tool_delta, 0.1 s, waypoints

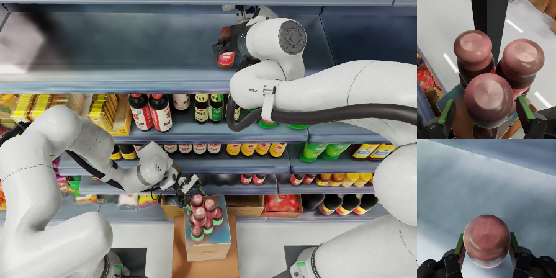R 66 622 731, -35 64 69, 89 0 45, 57. L -28 1222 424, 61 66 -44, -58 -1 -82, 80. Camera 1025, 1 85 52, 100 -2 0

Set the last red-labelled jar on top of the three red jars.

R511500491500500500483 L486525447499501500501
